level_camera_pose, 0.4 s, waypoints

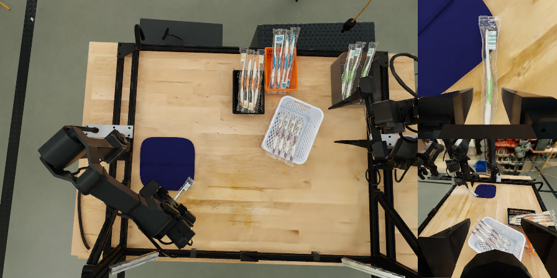R 314 583 94, -85 52 -11, -12 1 99, 79. L -123 825 -129, 0 100 0, 75 0 -66, 38. Camera 873, 0 100 10, 100 0 0
R579646273415552489488501599079 L469706218500600500575500434038

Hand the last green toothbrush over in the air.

R579646273415552489488501599080 L469715218500600500574501433038
